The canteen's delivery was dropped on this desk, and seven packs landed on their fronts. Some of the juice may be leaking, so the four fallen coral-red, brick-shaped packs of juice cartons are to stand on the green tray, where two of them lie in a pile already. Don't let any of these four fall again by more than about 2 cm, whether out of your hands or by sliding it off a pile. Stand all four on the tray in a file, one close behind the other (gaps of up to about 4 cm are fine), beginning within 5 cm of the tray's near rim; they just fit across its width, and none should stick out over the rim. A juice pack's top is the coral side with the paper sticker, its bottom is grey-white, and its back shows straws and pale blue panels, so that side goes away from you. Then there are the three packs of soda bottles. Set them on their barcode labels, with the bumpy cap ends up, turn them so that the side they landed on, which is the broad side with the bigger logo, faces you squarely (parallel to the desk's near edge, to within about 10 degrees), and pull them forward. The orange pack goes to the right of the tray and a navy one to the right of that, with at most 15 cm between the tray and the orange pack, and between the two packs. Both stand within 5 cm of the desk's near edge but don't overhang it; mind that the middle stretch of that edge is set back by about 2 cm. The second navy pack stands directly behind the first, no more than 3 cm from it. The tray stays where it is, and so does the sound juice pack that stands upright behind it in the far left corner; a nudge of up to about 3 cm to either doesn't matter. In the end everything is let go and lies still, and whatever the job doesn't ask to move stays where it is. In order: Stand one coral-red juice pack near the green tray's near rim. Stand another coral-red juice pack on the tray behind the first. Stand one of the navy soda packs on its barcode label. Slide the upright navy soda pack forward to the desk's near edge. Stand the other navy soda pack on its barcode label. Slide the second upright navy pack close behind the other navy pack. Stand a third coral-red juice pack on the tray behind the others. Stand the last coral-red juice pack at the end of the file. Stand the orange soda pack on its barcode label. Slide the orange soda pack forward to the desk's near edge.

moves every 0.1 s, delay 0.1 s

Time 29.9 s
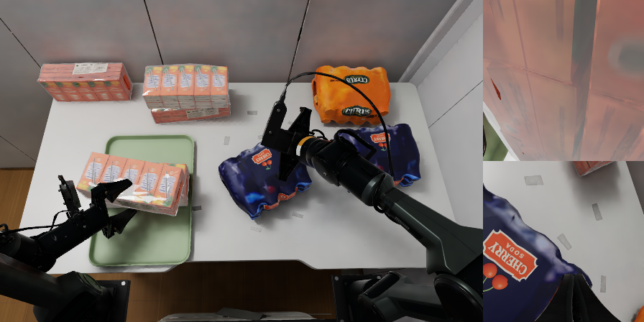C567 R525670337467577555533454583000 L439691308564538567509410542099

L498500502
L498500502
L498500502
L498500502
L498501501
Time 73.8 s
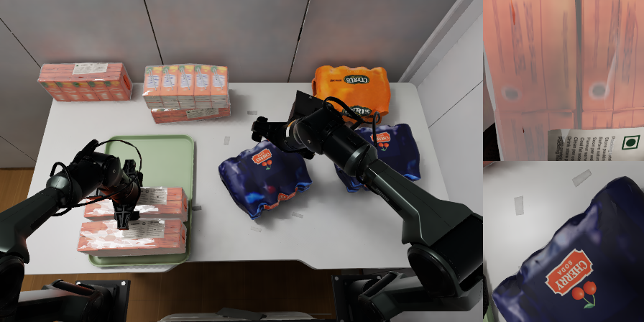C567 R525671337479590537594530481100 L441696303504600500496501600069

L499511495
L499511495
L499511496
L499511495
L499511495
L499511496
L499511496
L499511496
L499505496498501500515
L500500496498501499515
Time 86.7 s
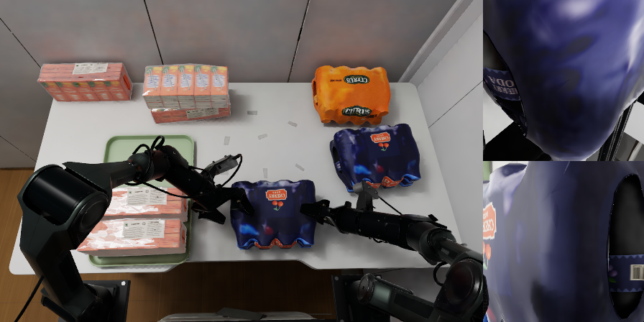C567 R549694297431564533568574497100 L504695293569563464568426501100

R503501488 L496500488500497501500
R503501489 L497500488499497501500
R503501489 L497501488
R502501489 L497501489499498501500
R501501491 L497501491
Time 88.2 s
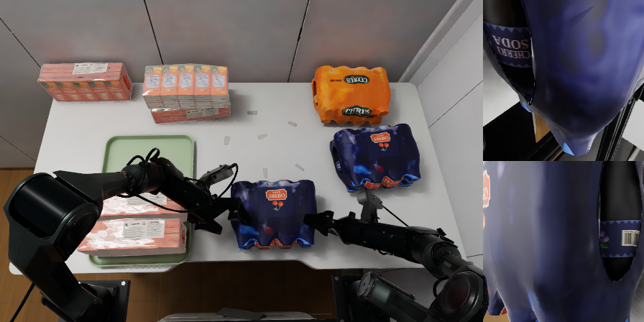C567 R551694292431564533568574498100 L503695288570564467569427505100

R497500503499498501500 L503500499500497500500
R493500505499495501500 L506500499500495500500
R489500506500496500500 L511500500500496500500
R488499507 L514500501
R492500507 L511500501
R494499505 L511499503
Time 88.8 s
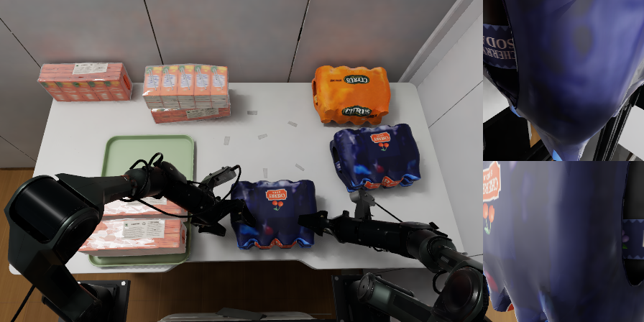C567 R546694292428564528567574501100 L506694287571564470568427506100

R494499504 L510499504
R493498503 L511499504
R493498503 L511499504
R493498503 L511499504
R492497503 L511500504
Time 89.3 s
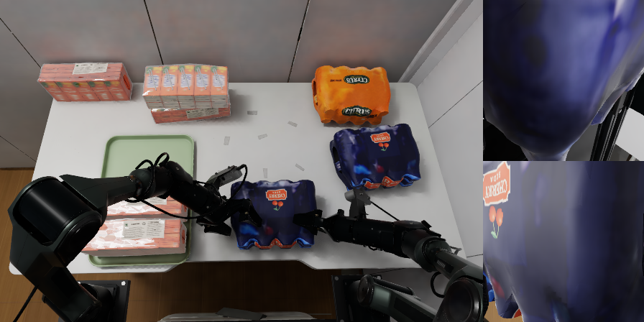C567 R544694293430566529569573501100 L509693287571564470569428508100

R493496502 L509500503
R494496502 L508500503
R494495501500500503500 L508499503
R494495501500500503500 L508499503
R494495501500500503500 L508499503
R494495501500500503500 L508499503
R494495501500500503500 L508499503
R494495501500500503500 L508499503
R487487496499498509500 L513489503501501494500
R479480490499495515500 L519478504501501490500
R473473485498493521500 L524469504501501486500
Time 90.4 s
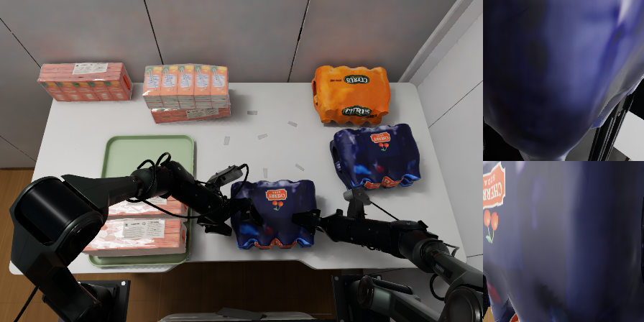C567 R544694293431566530569572499100 L510694287570564470569428508100

R466467480498490526500 L528461504501501483500
R466468481498490524500 L528462504501501484500
R467470481498490522500 L527463504501501485500
R467470481498490521500 L527463503500501485500
R467470481498491521500 L527463503500502485500
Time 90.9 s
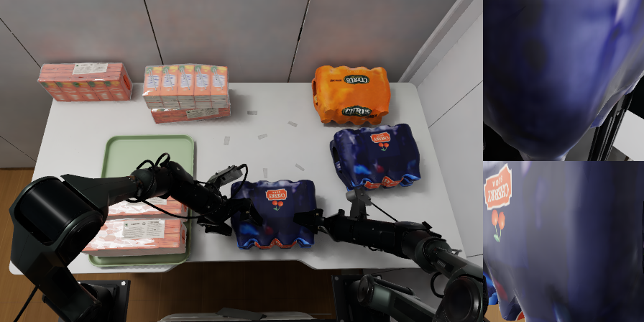C567 R544694293428563530566575500100 L510693287571563470568427508100

R466471481497491520500 L527463503501502485500
R467471482498491520500 L527463503501502485500
R467470482498491520500 L527463503501501485500
R467471482498490520500 L527463503500501485500
R467474480497490520500 L525465501499501486500
R468477477496490519500 L522467499498501486500
R468470482497490520500 L524458503498497486500
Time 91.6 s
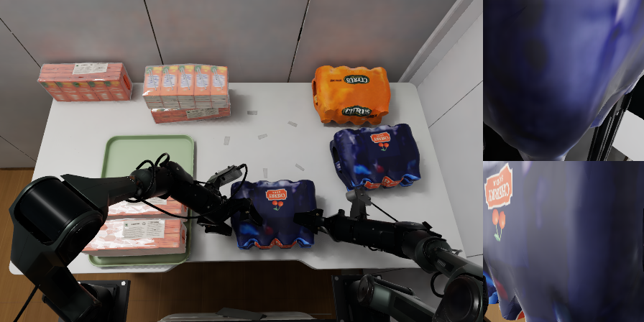C567 R544694293428563530566575500100 L509693287572563471568427509100

R468462487498490520500 L526450507498494486500
R468457492497490519500 L526446517497487489500
R468452497497490518500 L527442527497482491500
R470451504493490517500 L526440534497480492500
R471452510488491515500 L526441538498480492500
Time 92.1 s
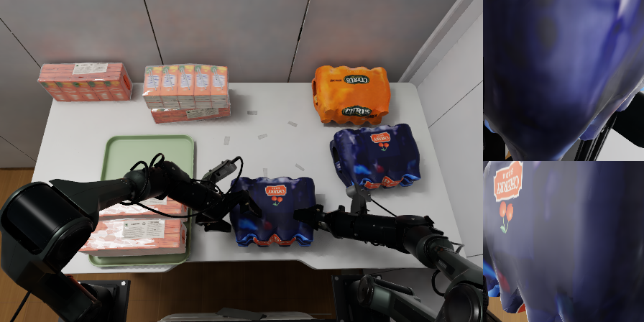C567 R543688297427563526565576498100 L509689294573566483568431527100

R472454515484492514500 L524443540499481493500
R472458517481493513500 L521445541501481494500
R472462518482497513500 L520448542502483494500
R472464519484501512500 L519450542503486493500
R473467522488508512500 L519453541503491492500
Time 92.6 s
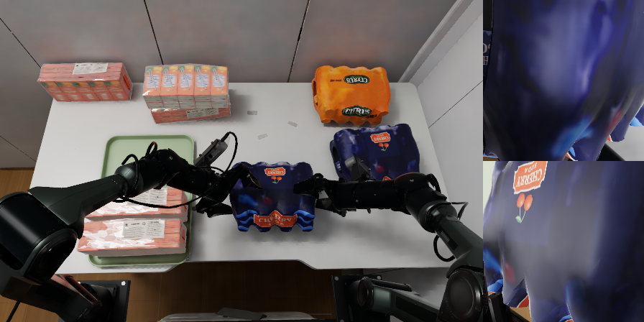C567 R543682307428567518565574484100 L509683306572569498564435542100

R473469524491513512500 L520455541503495492500
R473472525493512512500 L520459539503497490500
R473476527494511511500 L520464536502498489500
R473480528496506510500 L519470531501499487500
R472484528496502509500 L518477527500500487500
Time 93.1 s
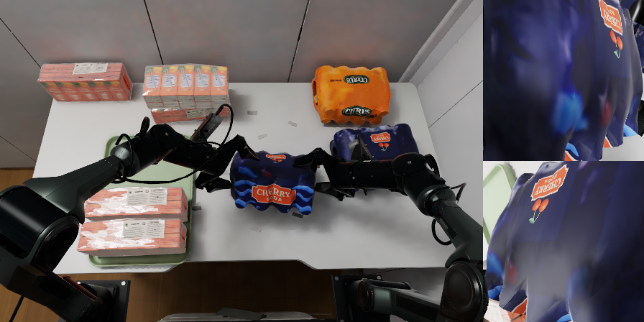C567 R543677320432568528561573470100 L508676321574567504560431541100

R471490526496498509500 L517485525499501488500
R470494523495497509500 L516491523499501490500
R468496512494496509500 L516495514498502492500
R468499505493496509500 L516501507497503495500
R467501499492495509500 L515504501495504497500
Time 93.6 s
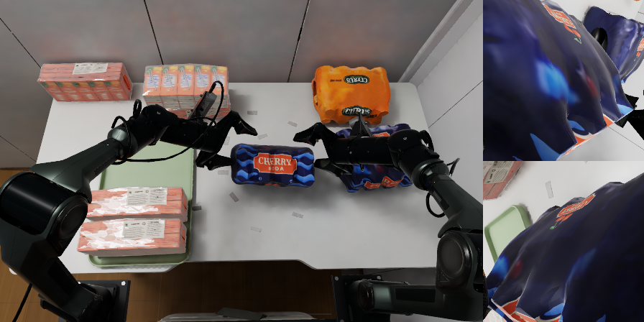C567 R544676335434567534560574470100 L508673335579560510552424539100

R467502496491494509500 L515506498494505498500
R467502493491494508500 L515507495494506498500
R467502489491493508500 L515507491494506499500
R467503487490493509500 L514508488493507499500
R467503486490493509500 L514509486493507499500
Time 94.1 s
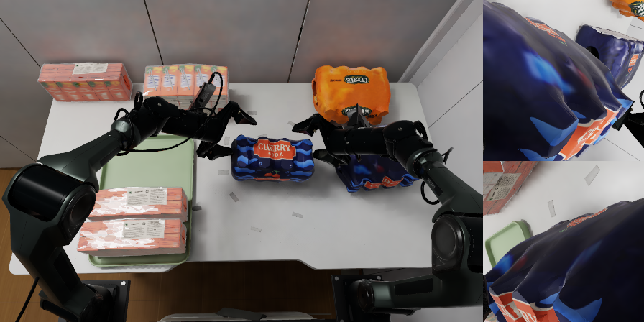C567 R544677341435568535561574470100 L508674340579560512552424538100

R467503486490493509500 L513510486492507499500
R467501485491493509500 L513509486493506499500
R468498485492493508500 L513506487494505499500
R469498485492494508500 L512506488494504499500
R469498485492494508500 L512506488494504499500
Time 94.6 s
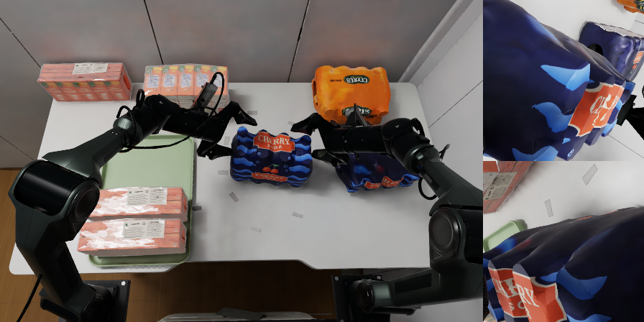C567 R543679341435568533561573469100 L508675340580560509553424539100

R469498485492494508500 L512506488494504499500
R469498485493494508500 L512506488495504499500
R469498485493494508500 L512506488495504499500
R469498485493494508500 L512506488495504499500
R469498485493494508500 L512506488495504499500
R483499492496497504500 L507504493497503500500
R497501498500499500500 L501502498499502500500
R504501502501501498500 L498500501501502501500
R512485500501501498500 L488485502
R521469498 L478470503
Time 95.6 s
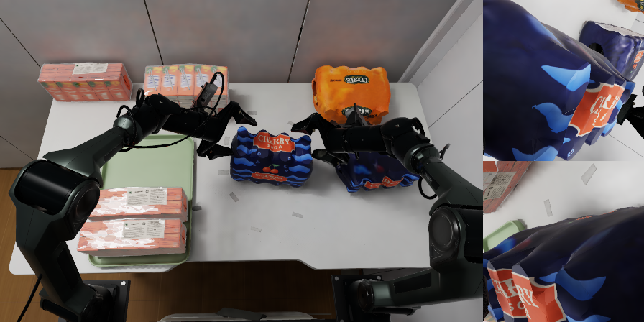C567 R544679340435569532562572469100 L508675339579560507553425538100

R516460498505494496500 L467467502503501508500
R508458500509488493500 L459470503506499515500
R499468500512483490500 L460479501509499520500
R494477499512482490500 L463486499509499522500
R491483499513481490500 L467488499510499523500
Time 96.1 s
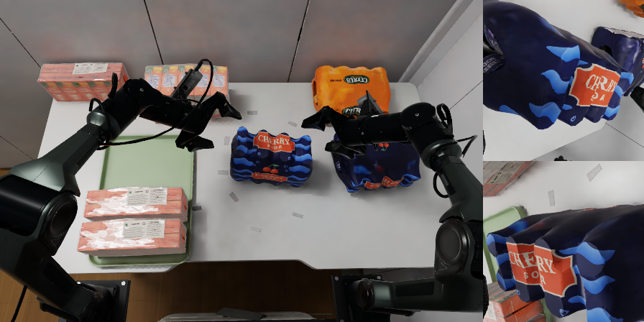C567 R548667338436572527572568487100 L493664339565574513568434532100

R490486500513481490500 L469488499511498523500
R490487501513480490500 L472487497512499522500
R490488501514480490500 L472487497512499522500
R489490501513480490500 L471486498512498522500
R488492502513480490500 L470486499512498522500
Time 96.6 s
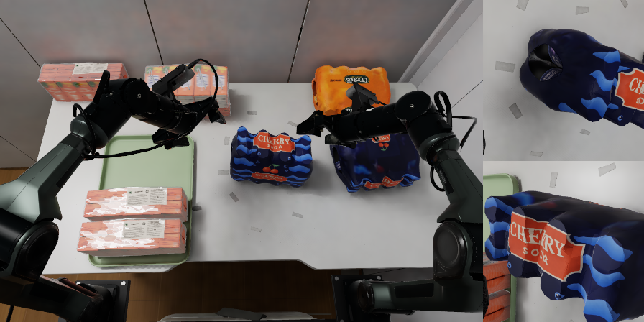C567 R545665337439576521579559515100 L483660336543587523584452524100

R488493502513480490500 L470485500513498521500
R488495502513480490500 L471485500513498521500
R488496502512480491500 L480489501509498514500
R488496503512480491500 L487495502505498508500
R488496504512480491500 L492499502502498504500
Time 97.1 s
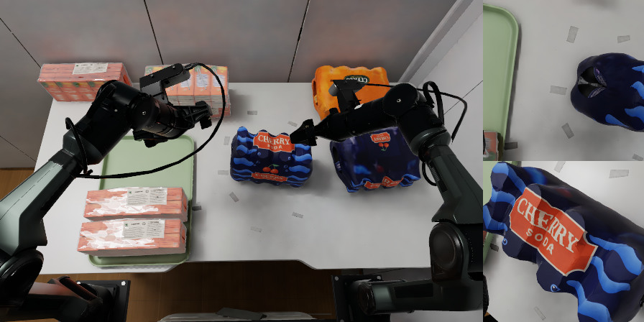C567 R541664336444581516577545546100 L475655334523591535593469520100

R487496504512480490500 L495500502
R487496504512480490500 L496500502
R487496504512480490500 L496499502
R487496504512480491500 L497499502
R487496504512480491500 L498499501
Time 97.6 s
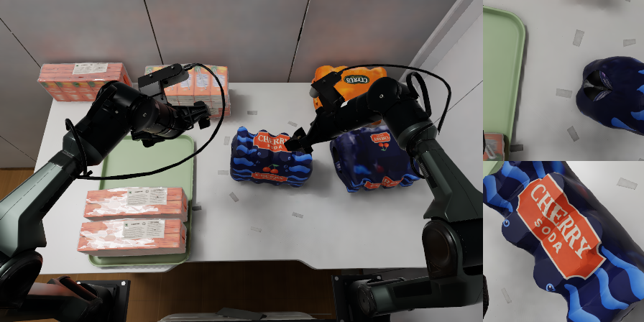C567 R537664335451586512565527571100 L474656335521591535593471520100

R487496504511480491500
R486496505511480491500
R486496505511480490500
R486497506511480490500
R485498506511480490500
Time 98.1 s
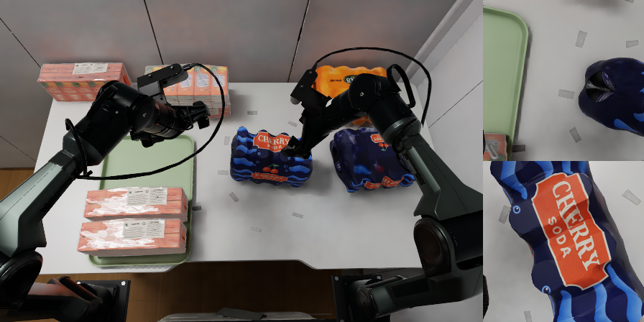C567 R534665335460591509544510589100 L474656335520591535593471521100

R485500506510479491500
R484505506508480491500
R485509506506481491500
R487508506505486493500
R490507505503491496500
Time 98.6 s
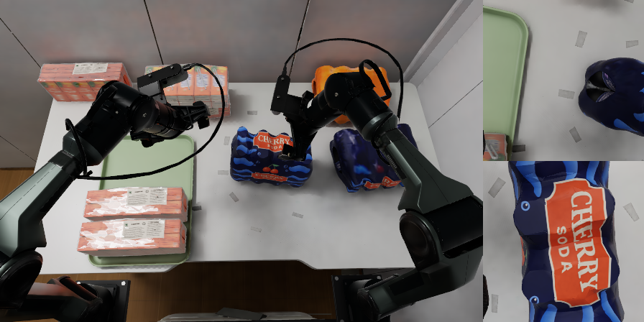C567 R529669335470595506518499598100 L474656335520591535593471521100

R492505505502495498500
R492505505501497500500
R492504505501498500500
R492504505501498500500
R492504505501498500500
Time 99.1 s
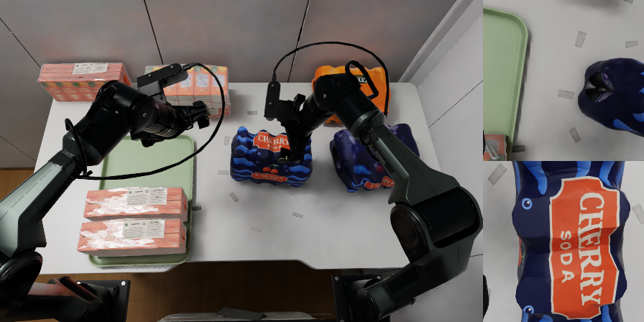C567 R529673335473596503514501599100 L474655335520591536593471521100

R492503505
R493500505
R493497505
R493496505
R493496505
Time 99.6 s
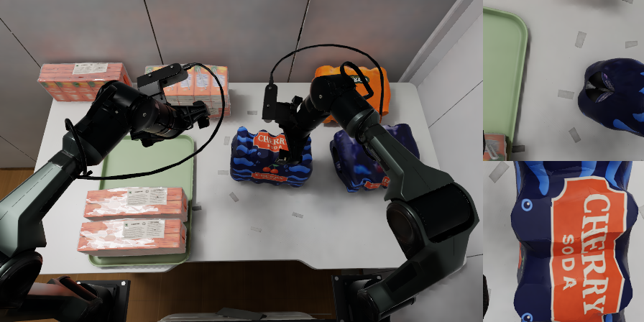C567 R528674335473596502512502599100 L474655335520591536593471521100

R494496505
R496497504
R498498503
hold
hold
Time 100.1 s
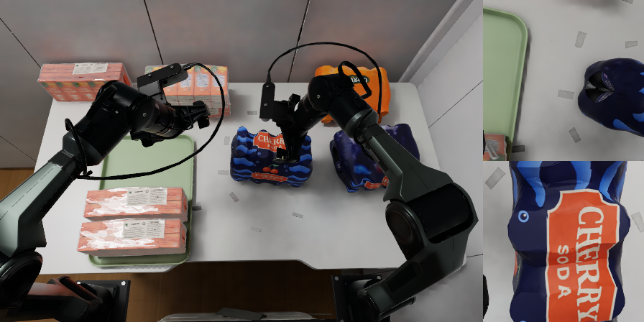C567 R527674336472596504512499599100 L474655335520591536593471521100

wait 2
R499504498
R498508497
R498513496
R498515496
R499515497
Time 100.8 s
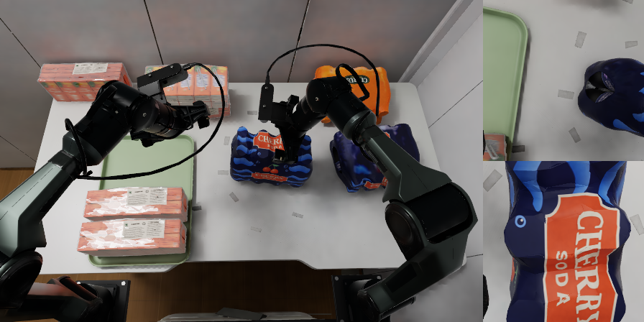C567 R526676336472596505512498599100 L474655335520591536593471521100

R499513497
R499512497
R498511497
R498512497
R499511496
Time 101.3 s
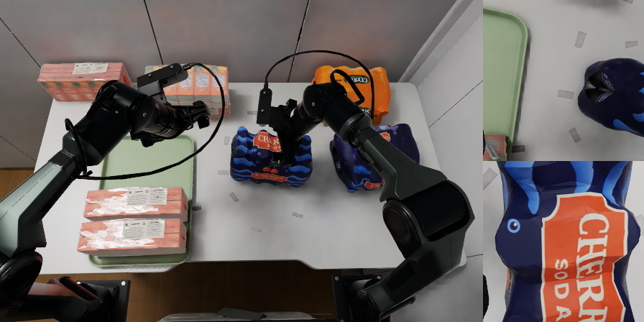C567 R526680336473596505513498599100 L474655335520591536593471521100

R499508496
R499505496
R499504496
R499503496
R499503496
